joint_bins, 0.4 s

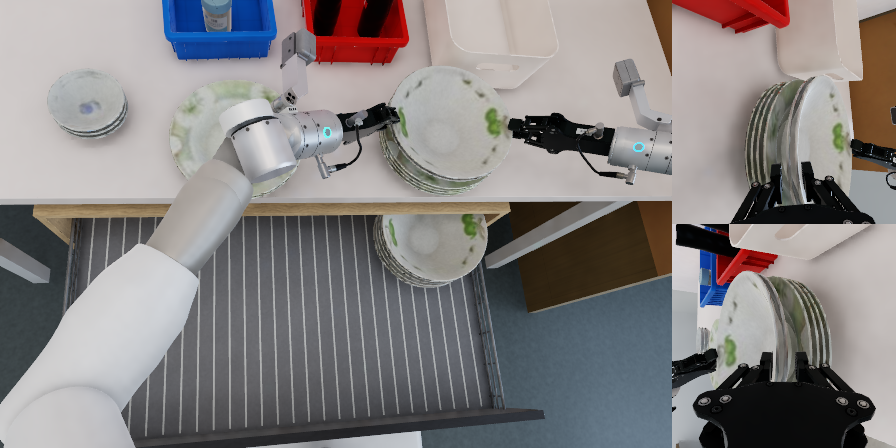R joints 39 50 -46 -65 107 52 14, 529 -224 97, 41 76 -50, 0 -55 -84, 20. L joints -33 24 42 -78 -110 35 18, 530 -11 97, 43 -76 -49, 0 -54 84, 19. Camera 150 195 728, 32 -18 -93, -5 -98 17

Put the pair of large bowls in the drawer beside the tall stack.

137 122 112 135 132 120 129 57 123 119 132 141 134 126 123 56
